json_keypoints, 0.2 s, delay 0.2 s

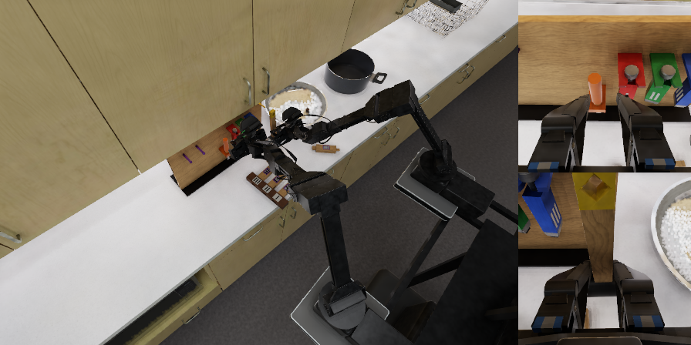R 574 -119 144, 83 -10 -54, -10 -99 2, 22. L 613 68 225, 86 -9 -50, -11 -99 -1, 29. Camera 85 525 1132, 35 -39 -86, -75 -67 0
{"right": {"points": [473.4, -106.9, 208.6, 575.7, -97.9, 143.2, 571.4, -139.6, 144.1]}, "left": {"points": [510.3, 78.8, 285.5, 610.7, 44.0, 224.7, 616.0, 92.5, 225.2]}}

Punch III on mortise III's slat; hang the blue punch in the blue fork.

{"right": {"points": [482.6, -105.1, 212.0, 584.4, -103.2, 147.1, 581.7, -130.2, 147.6]}, "left": {"points": [510.3, 78.8, 285.5, 610.7, 43.8, 224.7, 616.0, 92.7, 225.2]}}
